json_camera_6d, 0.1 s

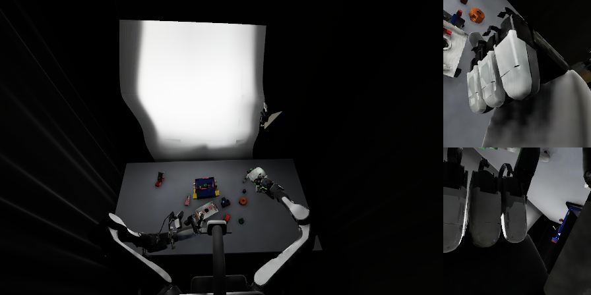R 215 241 1278, -27 64 72, 38 76 -54, 41, tips 30 108 76, 33 41 82, 25 75 10, 40 75 -2, 55 74 -17. L -155 353 1064, 20 -17 96, 98 9 -19, 90, tips 27 -133 72, 31 -16 78, 16 -73 11, 30 -72 -4, 44 -72 -18. Camera 1192, 3 -62 -79
{"right": {"position": [0.215, 0.241, 1.278], "rotation": [0.886, -0.124, 0.448, 0.377, 0.755, -0.536], "gripper": 0.041, "thumb": [0.030, 0.108, 0.076], "index": [0.033, 0.041, 0.082], "middle": [0.025, 0.075, 0.010], "ring": [0.040, 0.075, -0.002], "little": [0.055, 0.074, -0.017]}, "left": {"position": [-0.155, 0.353, 1.064], "rotation": [0.050, -0.982, -0.185, 0.978, 0.085, -0.190], "gripper": 0.090, "thumb": [0.027, -0.133, 0.072], "index": [0.031, -0.016, 0.078], "middle": [0.016, -0.073, 0.011], "ring": [0.030, -0.072, -0.004], "little": [0.044, -0.072, -0.018]}}

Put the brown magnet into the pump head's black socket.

{"right": {"position": [0.203, 0.243, 1.271], "rotation": [0.906, -0.010, 0.424, 0.271, 0.783, -0.560], "gripper": 0.023, "thumb": [0.031, 0.100, 0.074], "index": [0.033, 0.048, 0.080], "middle": [0.025, 0.075, 0.010], "ring": [0.040, 0.075, -0.002], "little": [0.055, 0.074, -0.017]}, "left": {"position": [-0.156, 0.353, 1.064], "rotation": [0.048, -0.981, -0.186, 0.978, 0.084, -0.191], "gripper": 0.095, "thumb": [0.027, -0.133, 0.072], "index": [0.031, -0.017, 0.078], "middle": [0.016, -0.073, 0.011], "ring": [0.030, -0.072, -0.004], "little": [0.044, -0.072, -0.018]}}
